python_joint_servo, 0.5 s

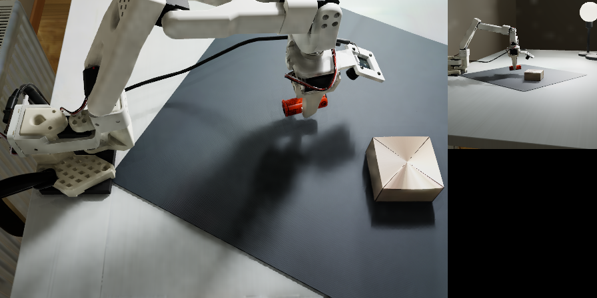R joints -12 31 -19 77 -88, 247 47 34, 5 3 -100, -20 98 2, 18. Camera 151 -281 476, 0 52 -85, 100 -1 0
arm.servo_j([-0.210, 0.548, -0.340, 1.342, -1.530])
arm.gripper.move(0.018)

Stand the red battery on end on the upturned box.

arm.servo_j([-0.210, 0.436, -0.229, 1.282, -1.530])
arm.gripper.move(0.000)
